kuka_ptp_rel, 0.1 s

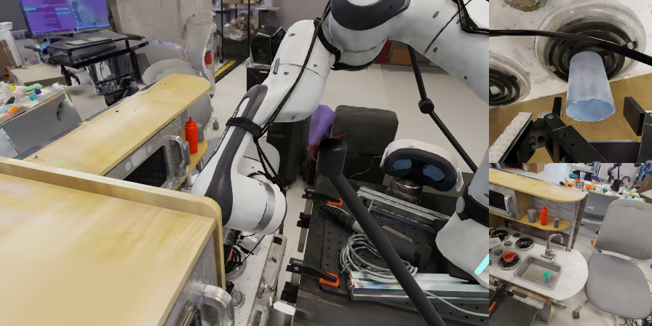R joints -24 64 44 -118 42 188 -117, 549 250 145, 20 54 -82, -94 34 0, 66. Camera 312 586 747, 28 -81 -52, -95 -32 0

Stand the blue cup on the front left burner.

GRIP(66.4)
